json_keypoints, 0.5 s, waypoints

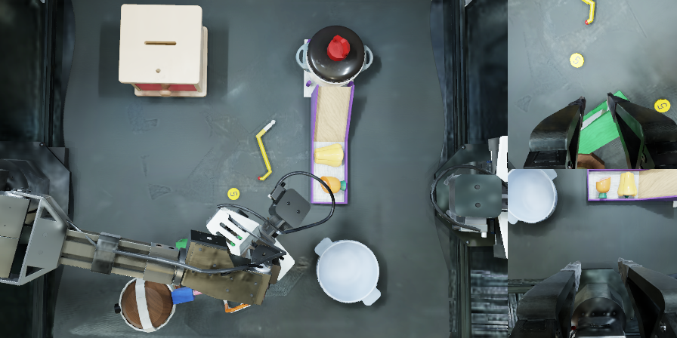R -5 -296 253, -1 34 -94, 100 0 -1, 36. L -55 14 105, 29 7 -95, -60 -77 -24, 22. Camera -3 1 854, 6 -1 -100, 0 -100 1
{"right": {"points": [-4.6, -336.5, 366.2, -33.2, -295.6, 253.5, 22.6, -295.5, 253.2]}, "left": {"points": [-90.4, 6.0, 219.9, -67.8, -1.8, 100.5, -42.8, 30.2, 110.5]}}

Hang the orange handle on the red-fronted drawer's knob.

{"right": {"points": [-4.7, -336.6, 366.2, -32.7, -295.6, 253.5, 22.3, -295.5, 253.3]}, "left": {"points": [-202.0, -21.4, 236.8, -225.4, -16.4, 117.4, -185.6, -2.5, 117.6]}}
